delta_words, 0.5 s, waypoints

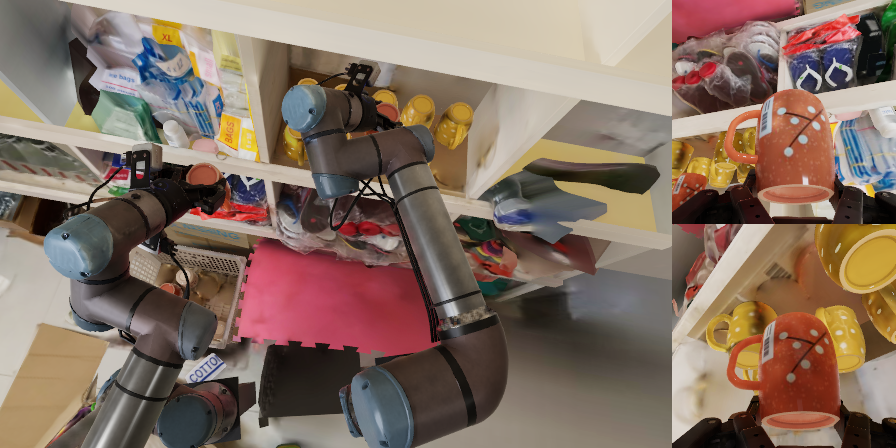R 173 724 536, 62 64 45, -59 0 81, 64. L -206 698 352, 31 64 70, -91 -1 41, 64. Camera 920, 7 94 35, 100 -7 0

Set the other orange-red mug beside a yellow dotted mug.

R right 1 down 58 near 1 tipaway 0 close 40 L right 0 close 41
